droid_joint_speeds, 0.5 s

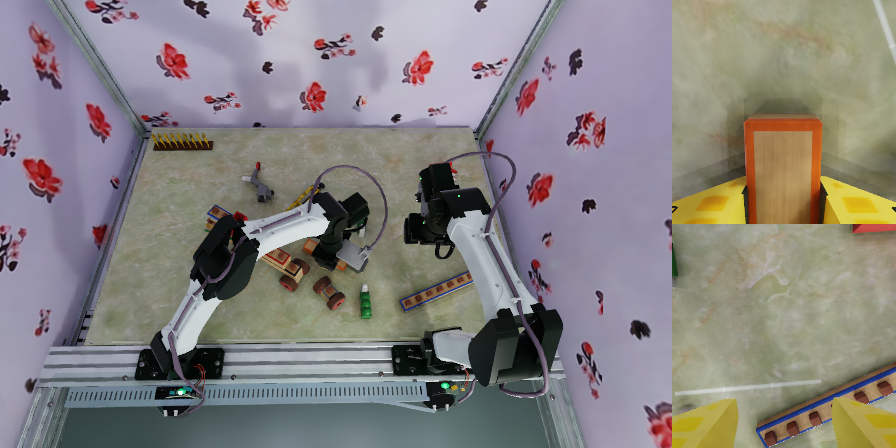R joints 8 75 67 -68 3 10, 257 -278 160, 24 -3 -97, -5 -100 2, 48. L joints -53 132 108 -63 5 66, 262 -65 19, -5 -7 -100, -88 48 1, 31. Camera -121 -44 912, 48 -3 -88, -2 -100 2

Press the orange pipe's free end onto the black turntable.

[0.00, 0.00, 0.00, 0.00, 0.00, 0.00, 0.49, 0.00, -0.07, 0.23, -0.30, -0.01, -0.07, 1.00]
